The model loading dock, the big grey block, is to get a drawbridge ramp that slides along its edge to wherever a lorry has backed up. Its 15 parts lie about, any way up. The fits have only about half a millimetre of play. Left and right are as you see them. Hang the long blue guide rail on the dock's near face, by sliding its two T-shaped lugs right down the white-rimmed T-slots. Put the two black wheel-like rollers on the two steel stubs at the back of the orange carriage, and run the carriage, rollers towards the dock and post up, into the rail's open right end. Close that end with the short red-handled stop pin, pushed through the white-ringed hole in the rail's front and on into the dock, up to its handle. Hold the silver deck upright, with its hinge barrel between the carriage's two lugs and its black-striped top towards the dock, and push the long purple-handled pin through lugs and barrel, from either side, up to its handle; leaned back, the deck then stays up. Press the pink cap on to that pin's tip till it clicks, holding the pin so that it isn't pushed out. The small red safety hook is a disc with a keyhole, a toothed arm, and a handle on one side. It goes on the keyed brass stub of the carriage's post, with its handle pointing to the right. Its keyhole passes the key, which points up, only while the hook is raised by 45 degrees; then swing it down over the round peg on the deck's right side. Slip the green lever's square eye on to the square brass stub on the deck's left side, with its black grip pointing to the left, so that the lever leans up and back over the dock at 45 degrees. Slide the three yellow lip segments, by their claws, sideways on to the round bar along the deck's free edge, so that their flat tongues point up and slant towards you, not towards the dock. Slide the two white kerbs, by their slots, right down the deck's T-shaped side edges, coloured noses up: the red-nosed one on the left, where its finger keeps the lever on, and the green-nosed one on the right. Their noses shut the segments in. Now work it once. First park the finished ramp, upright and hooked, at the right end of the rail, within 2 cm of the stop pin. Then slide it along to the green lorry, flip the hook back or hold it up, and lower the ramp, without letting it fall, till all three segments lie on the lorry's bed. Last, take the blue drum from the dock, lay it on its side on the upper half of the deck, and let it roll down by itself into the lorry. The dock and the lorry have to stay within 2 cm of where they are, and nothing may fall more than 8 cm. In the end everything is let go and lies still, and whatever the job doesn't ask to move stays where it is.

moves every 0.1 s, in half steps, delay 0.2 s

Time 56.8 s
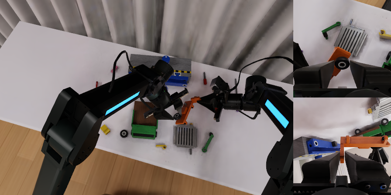C567 R551672321419553524457473414008 L532671304557578473419548467030

L502496502
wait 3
L502502500
L504504497
L506506497
L505508495
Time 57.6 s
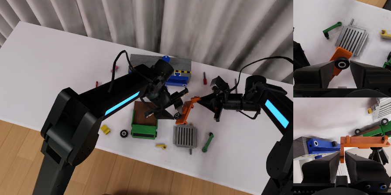C567 R551672321419553524457473414008 L532671304557578474419549467030

L503510495
L505510493
L507510493
L509512492
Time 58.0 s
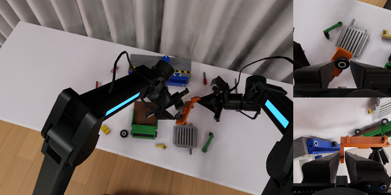C567 R551672321419553524457473414008 L533671304558577474419549467030

L507510493
L505510493
L502508491
L502510491
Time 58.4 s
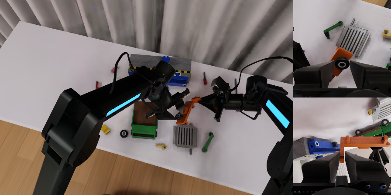C567 R551672321419554524457474414008 L533671304558578475420549467030

L503506493
hold
hold
hold
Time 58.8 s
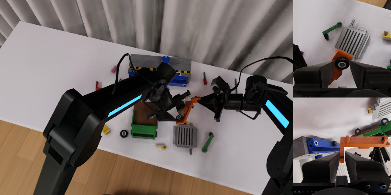C567 R551672321418553524457473414008 L534672303557578474419549467030

L500500500500498500514
L500500500500498500508
L498500500502500500506
hold
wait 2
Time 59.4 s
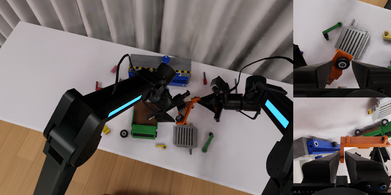C567 R551672321419554524457473414008 L534673303558577474420549466038

hold
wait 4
L491488506
L483478509
L467470508498496502506
